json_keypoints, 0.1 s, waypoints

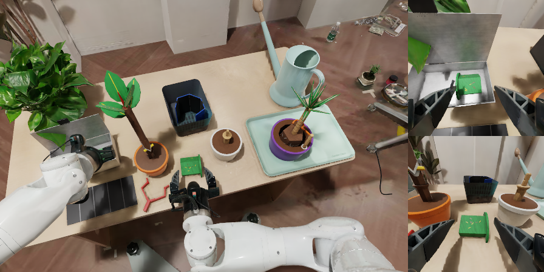R 396 -21 59, 94 -4 -34, -5 -100 0, 79. L 515 263 86, 63 -2 -77, 6 -100 7, 74. Camera 104 0 817, 48 -10 -87, -20 -98 0
{"right": {"points": [283.9, -15.9, 100.1, 398.8, 28.3, 59.0, 394.1, -70.5, 58.7]}, "left": {"points": [438.8, 265.2, 178.9, 517.5, 216.3, 89.3, 512.3, 309.8, 82.8]}}

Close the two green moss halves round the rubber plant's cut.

{"right": {"points": [282.8, -13.9, 99.4, 397.8, 30.6, 58.2, 392.7, -69.4, 57.8]}, "left": {"points": [446.5, 266.3, 175.7, 525.0, 219.5, 83.3, 515.0, 318.7, 78.5]}}
